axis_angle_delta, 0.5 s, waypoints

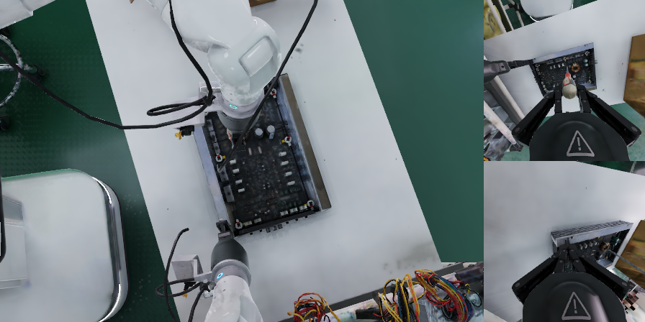R 349 -25 65, 0 41 -91, -15 90 41, 0. L 391 148 252, -4 0 -100, 5 100 0, 28. Camera 371 -97 1354, 2 17 -99, 99 -12 0

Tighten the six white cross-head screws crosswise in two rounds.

right rotation: -0.01 0.39 -0.92 0.2
left position: 6.4 2.0 0.1; rotation: -0.02 -0.05 1.00 55.8; gripper: 0.0
